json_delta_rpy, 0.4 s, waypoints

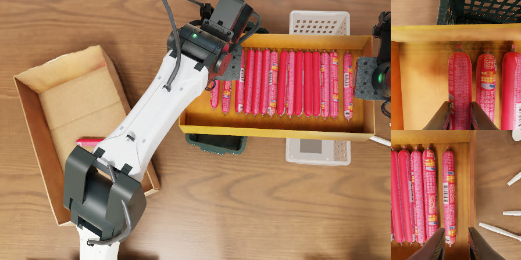R 386 -255 198, 33 -1 -94, -6 -100 -1, 20. L 449 26 131, 33 -3 -94, -8 -100 0, 16. Camera 144 -3 875, 21 9 -97, 2 -100 -9

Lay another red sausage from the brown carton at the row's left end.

{"right": {"rotation": {"roll": 0.0, "pitch": -0.1, "yaw": 0.0}, "grip": 0.21}, "left": {"position": {"x": -1.2, "y": -1.3, "z": -15.5}, "rotation": {"roll": 0.6, "pitch": 1.2, "yaw": 1.0}, "grip": 0.11}}
